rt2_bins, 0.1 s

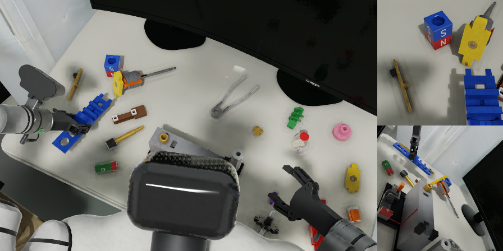R 216 -180 191, 66 63 -41, 68 -28 68, 62. L 353 313 68, 42 -25 -87, -48 -88 2, 44. Camera -44 -20 981, 42 5 -91, 13 -99 0

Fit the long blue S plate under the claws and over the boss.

0 128 128 128 128 128 128 0 125 112 144 133 131 108 255
